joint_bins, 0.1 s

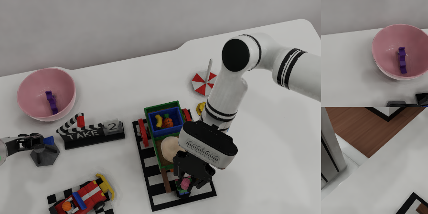R joints 66 106 -134 -35 101 78 -110, 278 -32 91, -35 35 -87, 70 71 1, 20. L joints -21 -84 108 93 -44 -63 -22, 438 290 148, 50 -9 -86, -16 -99 1, 59. Camera 111 68 804, 45 -11 -89, -25 -97 0

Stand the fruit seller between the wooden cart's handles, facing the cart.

128 129 128 130 128 127 127 0 128 128 128 128 128 128 128 255
